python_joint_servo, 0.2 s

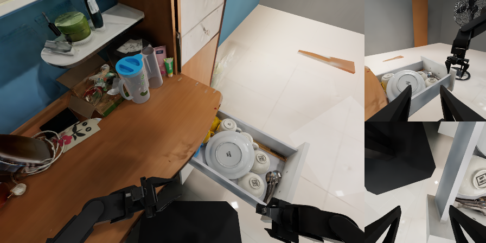R joints 27 40 19 -98 2 41 36, 214 -266 -20, 5 22 -98, 95 -31 -2, 68. L joints -19 -27 -23 97 -4 -43 30, 289 53 142, 30 -96 1, -96 -30 0, 40. Torso joints 0. Base. Camera 218 26 646, 50 2 -86, 1 -100 -2
right.servo_j([0.463, 0.690, 0.334, -1.703, 0.038, 0.717, 0.624])
right.gripper.move(0.068)
left.servo_j([-0.340, -0.480, -0.396, 1.701, -0.074, -0.758, 0.526])
left.gripper.move(0.040)
torso.move(0.000)
base.move(0.000, 0.000, 0.000)

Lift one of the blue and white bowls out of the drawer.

right.gripper.move(0.070)
base.move(0.009, -0.005, 0.007)
